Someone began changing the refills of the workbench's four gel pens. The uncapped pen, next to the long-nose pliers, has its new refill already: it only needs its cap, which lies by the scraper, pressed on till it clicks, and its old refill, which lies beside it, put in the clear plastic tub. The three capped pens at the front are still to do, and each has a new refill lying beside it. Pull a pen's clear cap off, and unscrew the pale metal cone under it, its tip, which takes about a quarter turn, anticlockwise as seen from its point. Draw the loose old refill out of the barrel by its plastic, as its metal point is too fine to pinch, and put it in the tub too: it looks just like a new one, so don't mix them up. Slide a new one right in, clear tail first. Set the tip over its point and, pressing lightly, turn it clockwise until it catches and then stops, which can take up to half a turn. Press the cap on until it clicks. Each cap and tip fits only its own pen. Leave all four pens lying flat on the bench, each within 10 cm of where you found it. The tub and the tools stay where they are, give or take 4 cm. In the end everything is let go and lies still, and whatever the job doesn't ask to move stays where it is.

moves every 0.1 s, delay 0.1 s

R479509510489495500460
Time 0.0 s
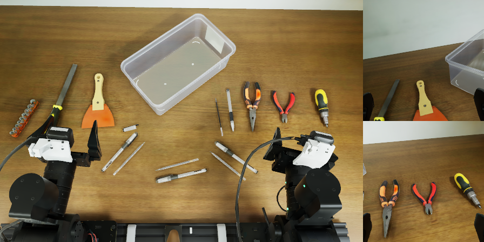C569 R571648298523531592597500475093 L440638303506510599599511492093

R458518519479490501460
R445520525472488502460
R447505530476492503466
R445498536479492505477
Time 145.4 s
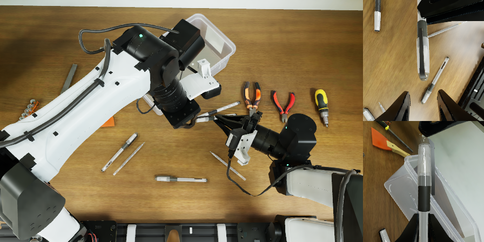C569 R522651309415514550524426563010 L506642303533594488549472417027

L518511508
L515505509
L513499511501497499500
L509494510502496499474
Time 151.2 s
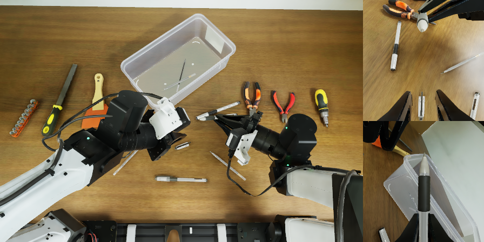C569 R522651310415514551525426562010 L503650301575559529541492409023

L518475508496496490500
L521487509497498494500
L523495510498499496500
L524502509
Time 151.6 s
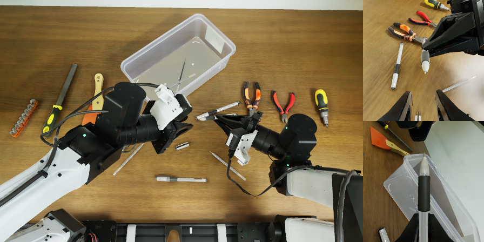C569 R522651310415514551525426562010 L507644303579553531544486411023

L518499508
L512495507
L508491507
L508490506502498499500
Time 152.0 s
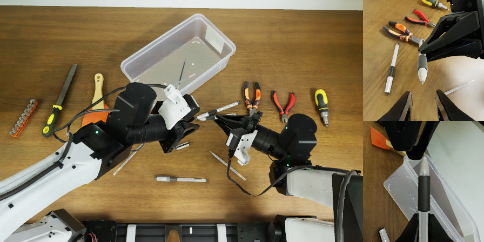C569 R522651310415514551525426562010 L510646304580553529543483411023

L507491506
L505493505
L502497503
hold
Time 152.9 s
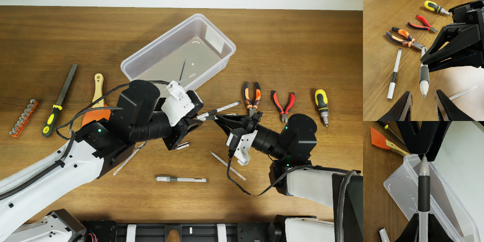C569 R522651310415514551525426562010 L512644305580552531545485412023

L505504501
L504504501
L505504502
L504503502
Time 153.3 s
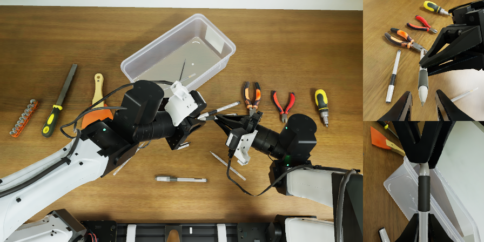C569 R522651310415514551525426562010 L514645306580552531544485412023

L502502501
hold
hold
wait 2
L500500500500500500478
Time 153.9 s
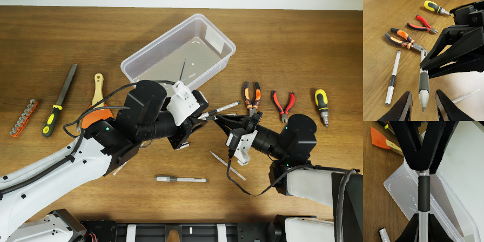C569 R522651310415514551525426562010 L515646306580552531544485412023

L500500500500500500478
L500500500500500500494
L499500500500500500494
L499500500500500500494
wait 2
L499500500486491494494
L499500500472483488494
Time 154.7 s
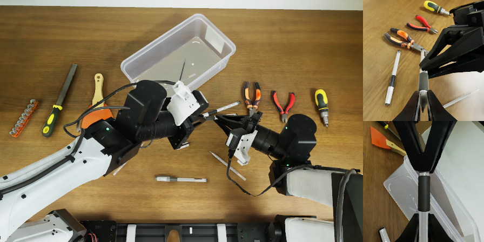C569 R522651310415514551525426562010 L515646306580552531545482413007

L499500500461475483494
L499500500455472480494
L499500499452470479494
L498500499451470479494
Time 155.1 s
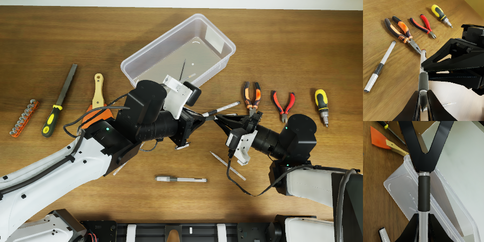C569 R522651310415514551525426562010 L515646306580552531558449436007

L498500499450469479494
L498499499450469478494
L498499499450469478494
L498499499450469478494
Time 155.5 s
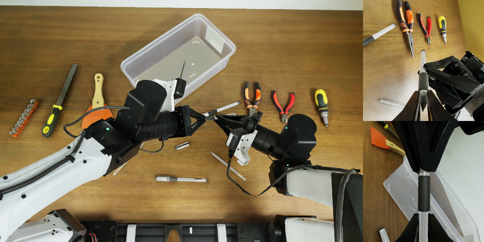C569 R522651310415514551525426562010 L514646306580552531557419487007

L498499499450469478494
L498499498450469478494
L498499498464478484494
R499499498 L498499498477487490494
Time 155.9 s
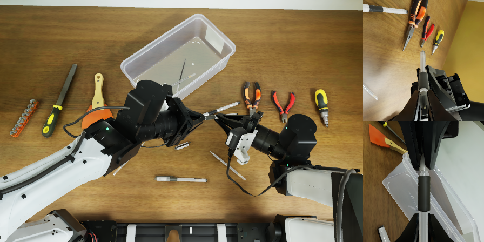C569 R523651310416515552525426562010 L514646307579552532537417542007

R498499498 L495497496488494494494
R498499498 L492495494494498497494
R498499498 L490493492497500498494
L489491492
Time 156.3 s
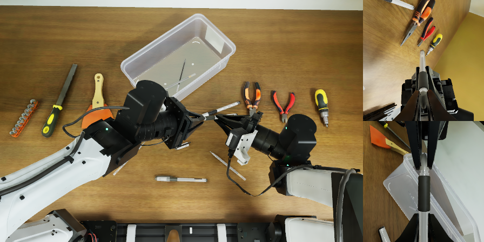C569 R522651310415514551525426562010 L514646306579552531529422556007

L487491493
R501500503 L486490493
R501500503 L488495494
R502501503 L491497495
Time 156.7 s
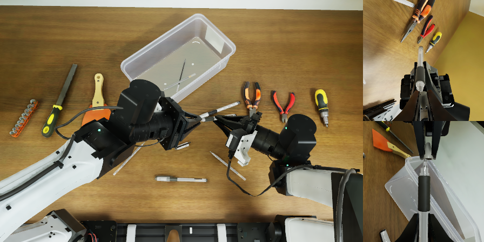C569 R522651309414514549524426563010 L512643305580551531528422556007

R502501503 L493503494
R502501503 L493505494
R502501503 L493505494
R502501503 L494505495
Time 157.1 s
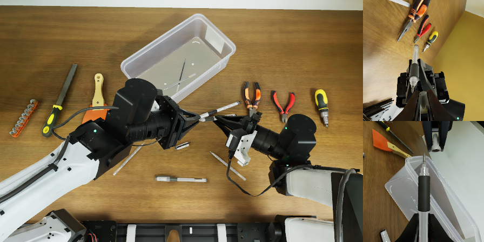C569 R522651309414514550524426563010 L511641305581550531527422556007

R501500502 L496505496
L498503498
L499502498
hold
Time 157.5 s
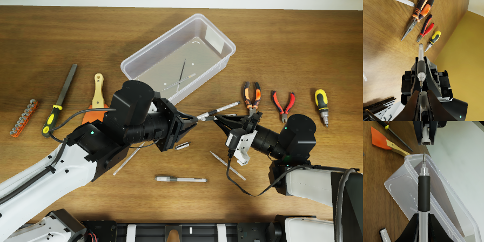C569 R522651310415515551525426563010 L510642304580551530528423557007

hold
hold
hold
L486516494493497513494
L472533487486495526494
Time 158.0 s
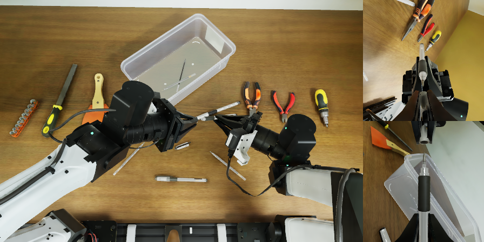C569 R522651310415515551525426562010 L509644302579554528530425559007

L465534490487493533494
L467526499492493534494
L465531501491492536494
L464539497489492539494
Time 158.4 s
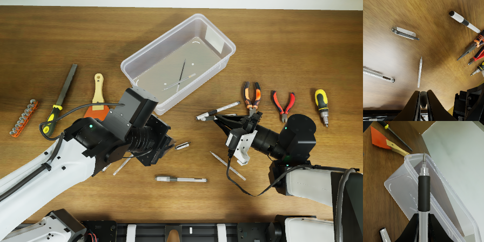C569 R522651310415515551525426562010 L495658294552584515549456575007

L464540497489493540494
L465539499489492540494
L475536504494493529494
L485534508500495518494
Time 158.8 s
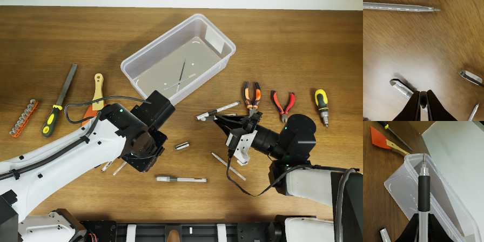C569 R522651310415515551525426562010 L481674289508600497557498582007

L494529509504497509494
L496530504503498506494
L495527499500498506494
L496523499500498505494
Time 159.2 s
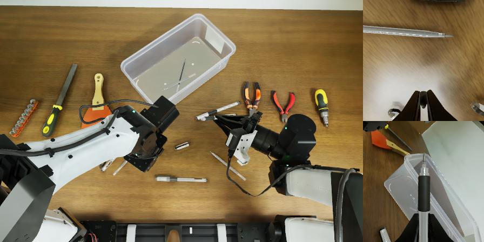C569 R522651310415515551525426562010 L480681291504600500556498583007

L497515500501498505494
L497510500501498504494
L498507500501498504494
L498507500500499504494
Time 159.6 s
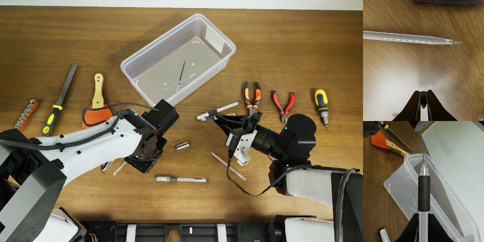C569 R522651310415514551525426562010 L480684290503600500555499583007

L499507500501499504494
L499507500501499504494
L499505501501499503494
L498503501
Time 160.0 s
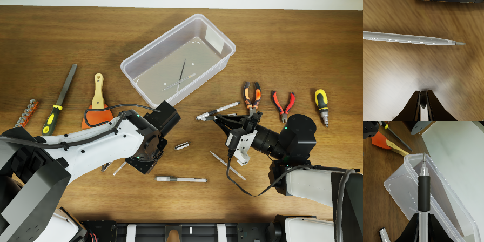C569 R522651310415514551525426562010 L479685290501600500555500583007

hold
hold
hold
hold
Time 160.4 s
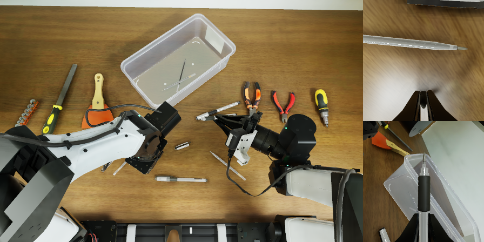C569 R522651310415514551525426562010 L479686290499600500554500584007

L501500500500500500521
L501500500500500500521
L501500500500500500514
hold
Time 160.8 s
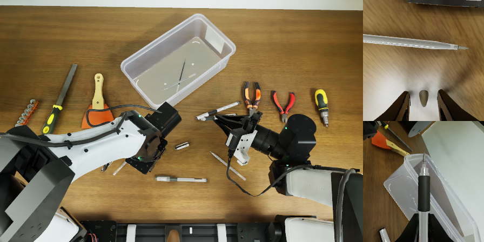C569 R522651310415514551525426562010 L479686290499600500555500584027

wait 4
L500494501
L500489501
L502478502
L503467504
L510459510504510497494
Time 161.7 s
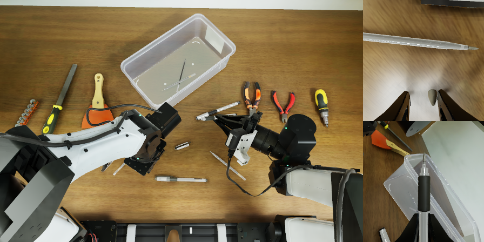C569 R522651310415514551525426562010 L478684289496600497554504584027

L515457513505521496494
L518460514505534496500
L519463514505543497500
L519464514505549497500
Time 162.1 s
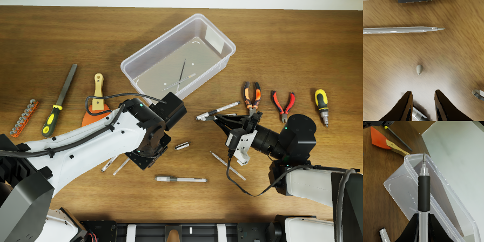C569 R522651310415514551525426562010 L481674291497600499569503572021

L519465513505552497500
L518466512504553498500
L518467511504554499500
L519468512504554499500
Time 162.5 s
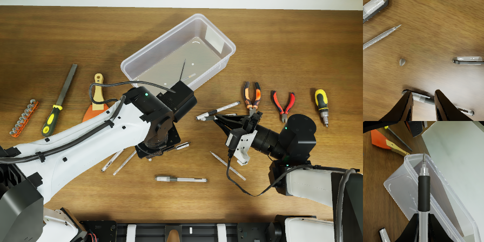C569 R522651310415514551525426562010 L487665294500600502595500533021

L518470511503554500500
L517472511503554500500
L518472510503555500500
L518472509503555500500
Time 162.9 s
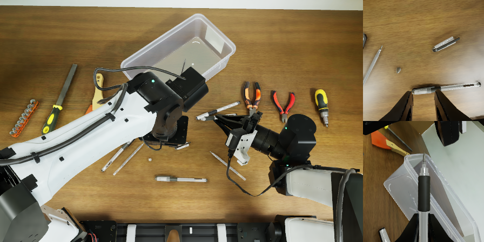C569 R522651310415514551525426562010 L493655298502600504597499476021

L519471509502555500500
L519472509502555499500
L520472509502555499500
L520476507502553499500
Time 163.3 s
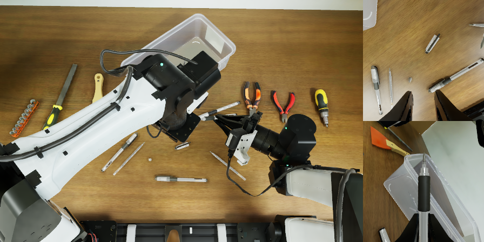C569 R522651310415514551525426562010 L497648300502600505577502437021

L521480506501552498500
L522488506500538498500
L523494506499524498500
L524501504499513498500
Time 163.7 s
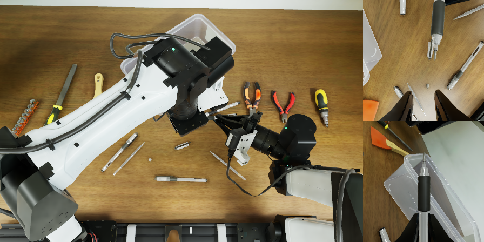C569 R522651310415514551525426562010 L503643304504600506544504410021

L523505504499507497500
L516502502499505497500
L510498501499503497500
L508494501499503496500
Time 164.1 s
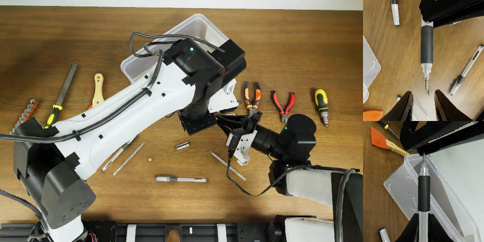C569 R522651310415514551525426562010 L508646304502600504538503408021

L507493500499503496500
L507494500499503496500
L506495499499503497500
L505496499499502497500
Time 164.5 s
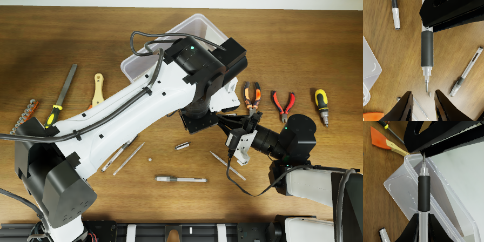C569 R522651310415514551525426562010 L509645305504600504537503407021

L503498499
hold
hold
hold
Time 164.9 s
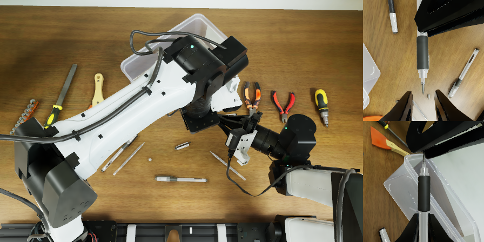C569 R522651310415514551525426562010 L510645304506600503536501407021

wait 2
L501501501
R501500500 L503502502
L505504503
L506505503
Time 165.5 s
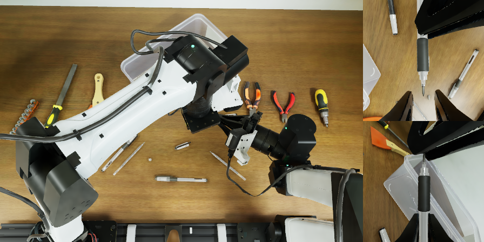C569 R522651310415514551525426562010 L510645305506600503536501407021

L505503502
L504501501
L503500500
hold
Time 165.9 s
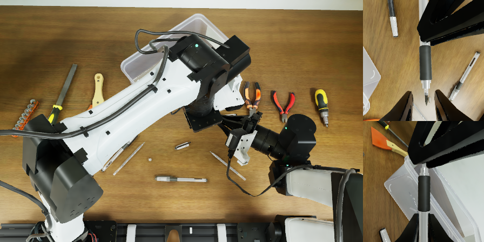C569 R522651309415514550524426562010 L511646306506600503536501407021

hold
hold
hold
hold
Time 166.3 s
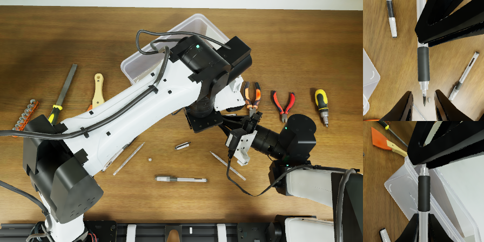C569 R522651309415514550524426562010 L512646305506600503535501406021

hold
hold
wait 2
L499500500500500501479
L499500500500500501479
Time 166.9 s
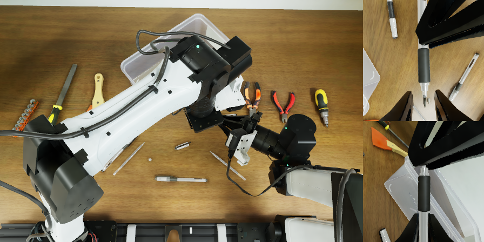C569 R522651309415514550524426562010 L512646305506600503536501407013

hold
hold
hold
hold
hold
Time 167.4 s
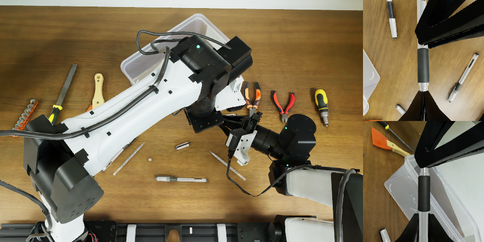C569 R522651309415515550524426562010 L512646305506600503536501407001

hold
L496498499
L492495497
L486491495
L481488493
L472482489
L466477485
L463475485
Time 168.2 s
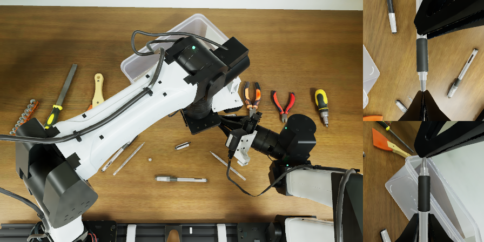C569 R522651309414514550524426563010 L509644303505600503536501407001

L463476486
L464477486
L464477486
L464477486
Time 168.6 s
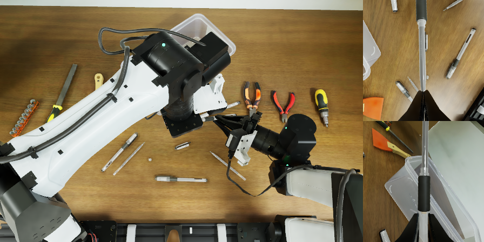C569 R522651309414514550524426562010 L499637300505600503536501407001

L464478486
L468481487
L473485489
L480495505502500495500
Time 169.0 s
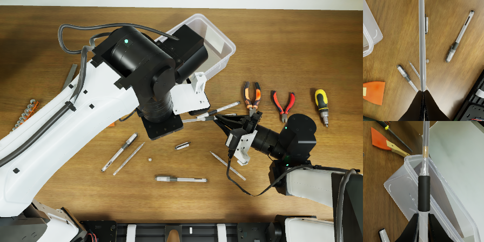C569 R522651309415514550524426562010 L490631297505600504536502407001

L485504519503499492500
L491516541506497486500
L497523554507497482500
L499528559506497481500
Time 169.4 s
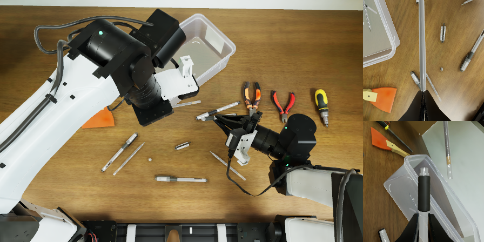C569 R522651309415514550524426562010 L488632309516598513542505409001

L501533560504498481500
L503538559503499480500
L503538559504499479500
L503542543500500486500
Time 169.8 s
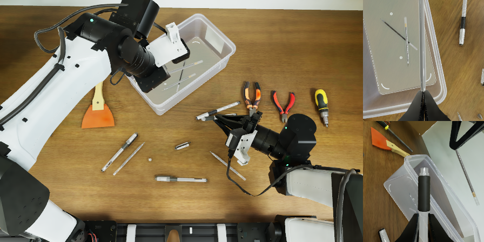C569 R522651309415514550524426562010 L490641335535590527550507414001

L502547528495500493500
L501555510490501504500
L498556503489501511500
L497553502490501516500
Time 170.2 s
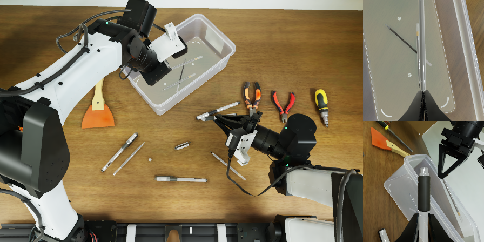C569 R522651309415514550524426562010 L491659345538590523552500415001

L496551502491501518500
L497533501495501513500
L496515501499501507500
L495499502501500503500
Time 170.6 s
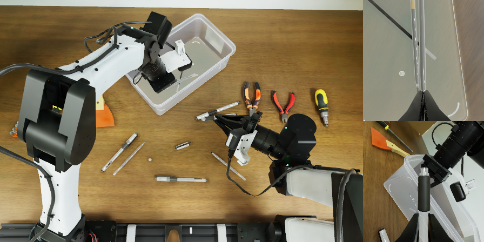C569 R522651309415514550524426562010 L490675345522597512552499414001

L497495503
L498495502
L498497500
L498498500
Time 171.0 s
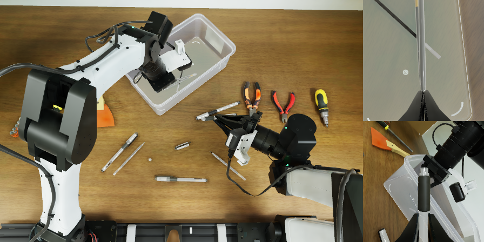C569 R522651309415514550524425562010 L490675346521597514552501414001

L498498500
L499498500
L499498500
L499498500
L499498500
L500498500
L500498500
L500498500
L500498500
L500498500
L500498500
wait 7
L501498500500500500516
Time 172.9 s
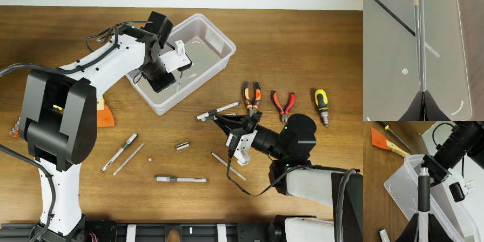C569 R522651309415514550524426562010 L490675346521597513551501414001

L500498500500500500516
L500498501501500500511
L501498502
hold
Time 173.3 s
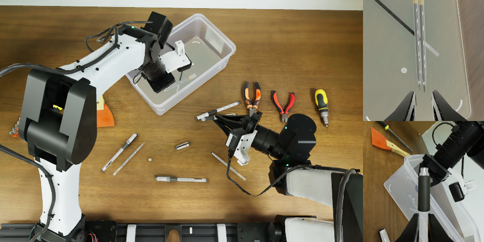C569 R522651309415514550524426562010 L489674345521597513551500414016

hold
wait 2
R514500505500506500491 L500476500505500492500
R527500510500511500491 L501452500510500484500
R538499514501515500491 L504433498513501477500
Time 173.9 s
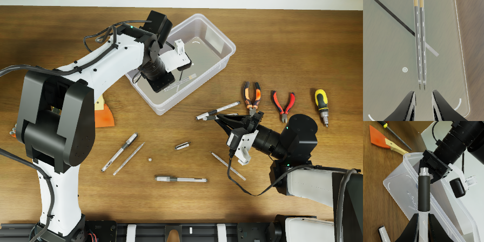C569 R524652310417515553526426562010 L490671345524596516551502414016

R540497515502516499491 L504429497513501474500
R540496515502516499491 L511460485505515477500
R540495515502516499491 L519490474498529482500
R527496510502511499491 L526513466495541486500
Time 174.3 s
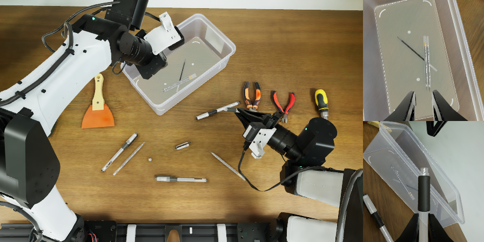C569 R540652316430515569539426555010 L491646344549583527544503410016

R513496505502505499491 L529520463495547488500
R504496502 L531521467496549487500
R502495502 L532518471499550485500
R502495502 L534515473501551483500
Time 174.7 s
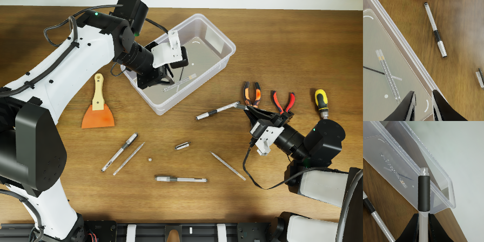C569 R542652317432515572541426554010 L496649333560580498507493400016

R502495502 L533514473502551482500
R502495502 L536516472503551481510
R501496502 L535519472503551481510
R501498502 L543528464504536483505
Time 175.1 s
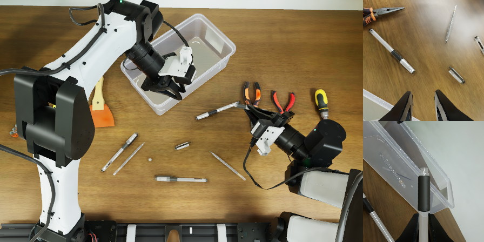C569 R543651317433515572541426553010 L503651323558572463458489410024

R501498502 L550538456505520486500
R501498502 L552541441499509492500
R501498502 L549532432493502497500
R501498502 L546526437492498498500
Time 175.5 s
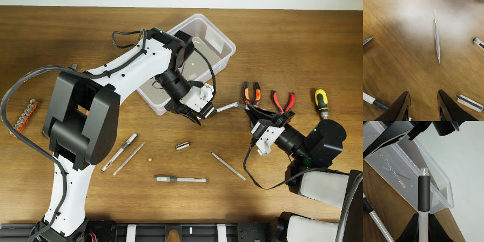C569 R543651317433515572540425553010 L518665309556570455434504425026

R500498502 L542528439490495501500
R500498502 L526534454488495503500
R500498501 L512537468487495504500
L503527483489495503500
